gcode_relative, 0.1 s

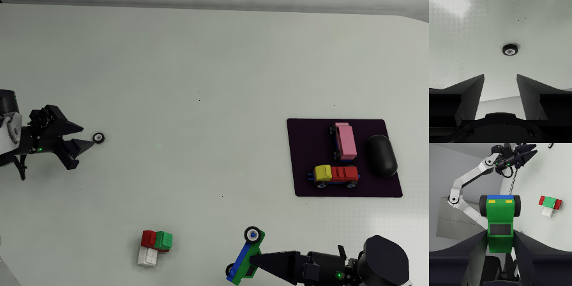R 160 -52 209, 14 99 -9, 23 -12 -96, 31. L 443 329 72, 47 -51 -72, 74 68 0, 46. Camera 23 16 885, 46 2 -89, 5 -100 1

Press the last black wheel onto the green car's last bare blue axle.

T1 G91 G1 X0.0 Y0.0 Z0.0 A0.0 B0.0 C0.0 S16.7
T2 G91 G1 X2.0 Y1.7 Z-4.4 A0.1 B-0.1 C0.2 S46.4
